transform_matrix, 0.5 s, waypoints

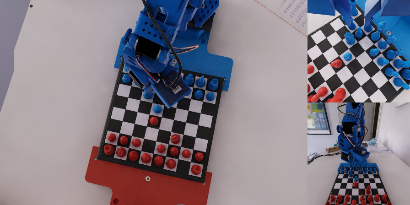R 142 -38 53, 1 0 -100, -76 66 -1, 14. Camera 329 11 701, -23 -5 -97, -20 98 0
matrix: -0.655 -0.755 0.015 0.142 -0.755 0.655 -0.002 -0.038 -0.008 -0.013 -1.000 0.053; gripper: 0.014

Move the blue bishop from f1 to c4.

matrix: -0.665 -0.747 0.011 0.116 -0.747 0.665 -0.003 -0.039 -0.005 -0.010 -1.000 0.055; gripper: 0.013
